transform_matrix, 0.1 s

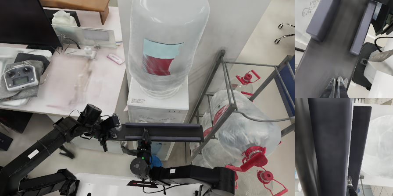R 233 -22 165, 100 3 -7, 7 3 100, 26. L 207 119 169, 20 -51 -84, -92 -38 2, 3. Camera -81 -44 932, 55 3 -84, 8 -100 1
right matrix: -0.028 0.071 0.997 0.233 0.999 0.029 0.026 -0.022 -0.027 0.997 -0.072 0.165; gripper: 0.026
left matrix: 0.328 -0.924 0.198 0.207 -0.768 -0.383 -0.513 0.119 0.550 0.017 -0.835 0.169; gripper: 0.003

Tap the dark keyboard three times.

right matrix: -0.026 0.070 0.997 0.233 0.999 0.024 0.025 -0.022 -0.022 0.997 -0.071 0.165; gripper: 0.000
left matrix: 0.316 -0.925 0.212 0.212 -0.764 -0.380 -0.522 0.117 0.563 0.003 -0.827 0.160; gripper: 0.002
